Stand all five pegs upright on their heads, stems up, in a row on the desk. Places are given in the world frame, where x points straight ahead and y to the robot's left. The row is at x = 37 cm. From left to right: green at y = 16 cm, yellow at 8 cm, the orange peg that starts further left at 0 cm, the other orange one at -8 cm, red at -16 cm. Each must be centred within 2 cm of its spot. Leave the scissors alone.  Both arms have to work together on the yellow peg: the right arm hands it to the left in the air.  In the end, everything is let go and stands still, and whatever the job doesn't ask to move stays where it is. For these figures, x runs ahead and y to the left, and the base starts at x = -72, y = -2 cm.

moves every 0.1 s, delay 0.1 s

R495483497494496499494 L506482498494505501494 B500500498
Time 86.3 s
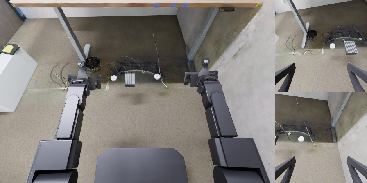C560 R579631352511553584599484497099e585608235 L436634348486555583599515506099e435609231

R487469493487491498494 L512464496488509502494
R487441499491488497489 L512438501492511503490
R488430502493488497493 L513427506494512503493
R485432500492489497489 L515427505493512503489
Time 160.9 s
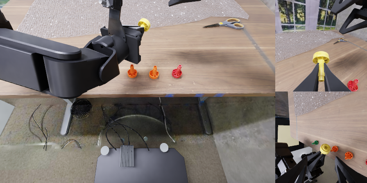C560 R514536335431571518573568508053e606531299 L500554328553517583585490448009e409524302

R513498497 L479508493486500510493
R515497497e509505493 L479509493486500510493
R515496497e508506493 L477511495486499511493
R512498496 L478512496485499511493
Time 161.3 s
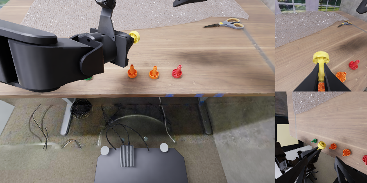C560 R517535334432571518573568507053e608532298 L493560324550544575585491449008e403515298

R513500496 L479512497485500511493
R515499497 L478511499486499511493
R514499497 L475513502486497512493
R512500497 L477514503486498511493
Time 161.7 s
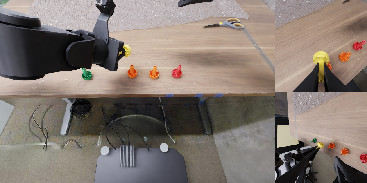C560 R520535333432571518573568507053e610533296 L487567320543568559585492448008e401505295

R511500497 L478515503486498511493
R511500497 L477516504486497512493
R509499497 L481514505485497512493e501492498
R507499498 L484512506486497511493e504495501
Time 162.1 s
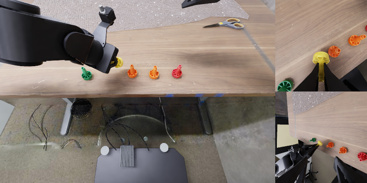C560 R522535333432571518573568507053e611533295 L479575316529587539586495449008e401499294

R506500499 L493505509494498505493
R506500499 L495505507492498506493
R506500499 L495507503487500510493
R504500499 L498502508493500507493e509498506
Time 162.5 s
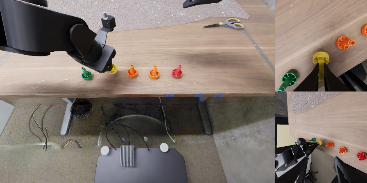C560 R523535332432571519573568507053e612533294 L477580315520595524586495450008e402498294

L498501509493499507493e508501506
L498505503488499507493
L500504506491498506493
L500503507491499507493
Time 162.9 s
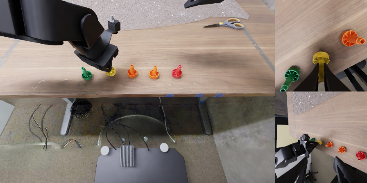C560 R523535332432571519573568507053e613533294 L476581316511599512586497450008e407498297

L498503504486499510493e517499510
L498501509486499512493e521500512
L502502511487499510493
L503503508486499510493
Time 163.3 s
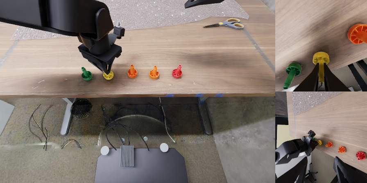C560 R523535332432571519573568507053e613533294 L474582315496599489586498449008e414497301

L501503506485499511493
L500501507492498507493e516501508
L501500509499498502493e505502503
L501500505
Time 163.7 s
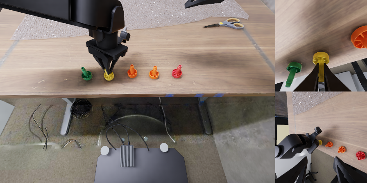C560 R523535332432571519573568507053e613533294 L474583316486596476586500449008e420497305

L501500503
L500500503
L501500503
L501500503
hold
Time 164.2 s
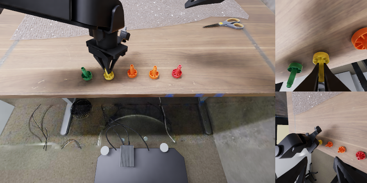C560 R523535332432571519573568507053e613533294 L474583316486596476586500450008e420497305

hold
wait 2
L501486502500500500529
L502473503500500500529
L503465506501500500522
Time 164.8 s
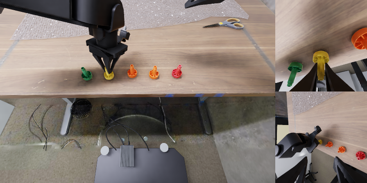C560 R523535332432571519573568507053e613533294 L475581316486595474587499450032e420495304

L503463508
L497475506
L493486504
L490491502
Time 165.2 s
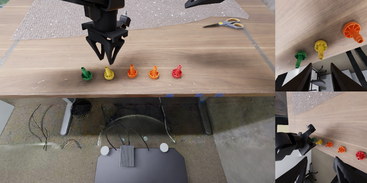C560 R523535332432571519573568507053e613533294 L475572318486596475586500449035e419490302

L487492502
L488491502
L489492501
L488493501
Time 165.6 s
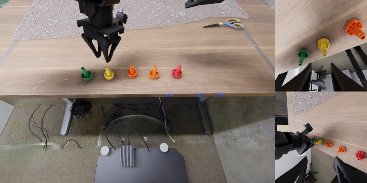C560 R523535332432571519573568507053e613533294 L473570318487596475586499450035e417489301

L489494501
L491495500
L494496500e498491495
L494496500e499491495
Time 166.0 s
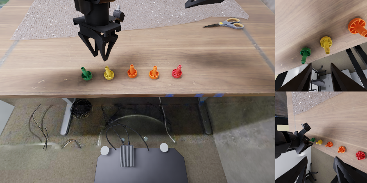C560 R523535332432571519573568507053e613533294 L471569319487596475586499449035e416488300

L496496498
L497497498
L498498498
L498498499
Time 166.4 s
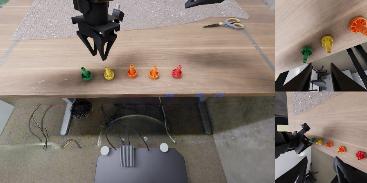C560 R523535332432571519573568507053e613533294 L470569319486596476586500449035e416487299

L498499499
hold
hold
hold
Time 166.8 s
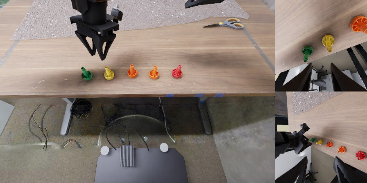C560 R523535332432571519573568507053e613533294 L470568318486596476586500449035e416486299

hold
hold
hold
hold
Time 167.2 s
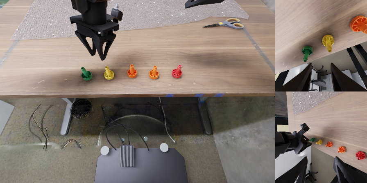C560 R523535332432571519573568507053e613533294 L470568318486596476586500449035e416486299

hold
hold
hold
hold
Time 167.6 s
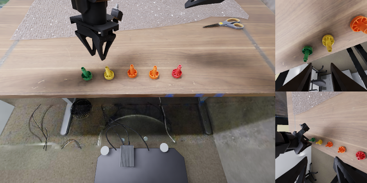C560 R523535332432571519573568507053e613533294 L470568318486596476586500449035e416486299

hold
hold
hold
hold
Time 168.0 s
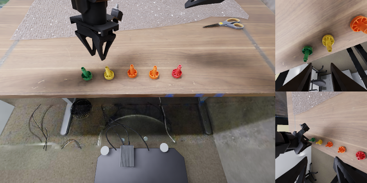C560 R523535332432571519573568507053e613533294 L470568318486596476586500449035e416486299

done
